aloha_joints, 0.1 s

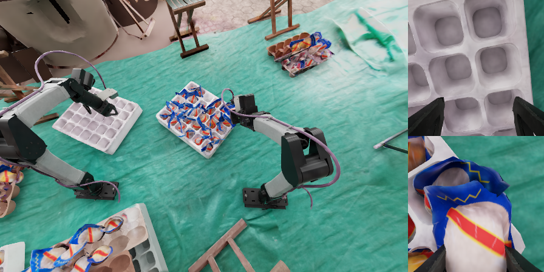R joints 18 100 55 -8 0 -1, 409 -271 82, 58 18 -79, 31 -95 2, 39. L joints 1 105 83 -57 7 31, 383 384 125, 19 -12 -97, -52 -85 0, 58. Camera -20 -137 788, 38 4 -92, 5 -100 -2
[0.014, 1.827, 1.443, -0.995, 0.122, 0.550, 0.65, 0.306, 1.742, 0.965, -0.141, 0.006, -0.018, 0.44]

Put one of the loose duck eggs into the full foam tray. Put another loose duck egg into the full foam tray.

[0.154, 1.929, 1.567, -1.141, 0.046, 0.608, 0.65, 0.313, 1.764, 0.957, -0.064, 0.010, -0.001, 0.40]
